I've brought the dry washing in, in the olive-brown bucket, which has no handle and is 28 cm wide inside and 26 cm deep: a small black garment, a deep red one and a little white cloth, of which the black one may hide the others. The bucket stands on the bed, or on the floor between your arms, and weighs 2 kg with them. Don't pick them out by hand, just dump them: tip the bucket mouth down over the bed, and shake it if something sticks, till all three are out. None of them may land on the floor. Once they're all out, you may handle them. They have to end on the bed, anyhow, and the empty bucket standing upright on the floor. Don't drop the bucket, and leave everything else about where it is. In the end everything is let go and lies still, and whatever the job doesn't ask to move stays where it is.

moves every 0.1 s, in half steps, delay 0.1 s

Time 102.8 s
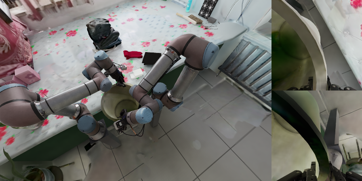C557 R454700309439577517499521402026 L462694380535593491501509600026

R555672421488512500490 L576706412486510501490
R548684433490512501490 L570712422490512501490
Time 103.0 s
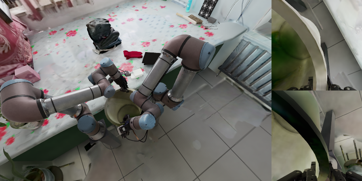C557 R457709303439578516497518402026 L468706374534593487503512599026

R543694442490512501490 L565716431490512501490
R538702452493512501490 L560722440493512501490
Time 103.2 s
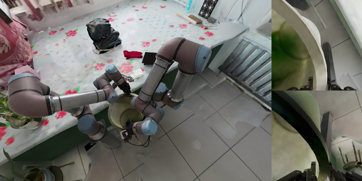C557 R460720298440578516495516401026 L473719369534593484505515599026

R533710461495512502490 L554724447495512502490
R526716469497512501490 L547728455496512503490
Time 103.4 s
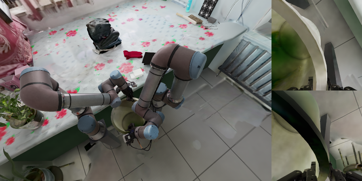C557 R463733295440578516492514401026 L477732365534592482508516598026

R523720474497510501490 L543730460497510501490
R519726478499510502490 L537732466499510502490
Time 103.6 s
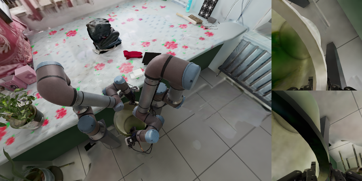C557 R464745293440579517490513401026 L480745363533592480511517598026

R514728483499510502490 L533734468499510502490
R510730485499510502490 L527736471499508502490
